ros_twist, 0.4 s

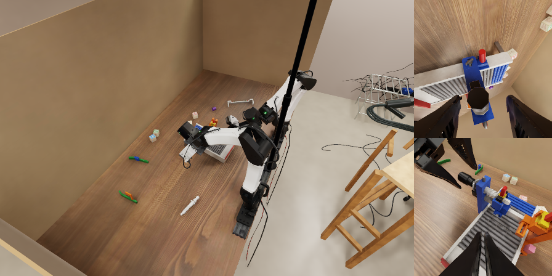R 251 0 158, 80 42 -44, 52 -84 14, 5. L 356 114 149, 37 -55 -75, 88 -5 47, 53. Camera -65 832 1046, 31 -62 -72, -90 -44 0

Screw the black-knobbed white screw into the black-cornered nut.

right_twist: {linear: {x: 0.000, y: 0.000, z: 0.000}, angular: {x: 0.00, y: 0.00, z: 0.00}}
right_gripper: {position: 0.005}
left_twist: {linear: {x: -0.003, y: 0.003, z: -0.007}, angular: {x: -0.03, y: -0.70, z: 0.01}}
left_gripper: {position: 0.054}
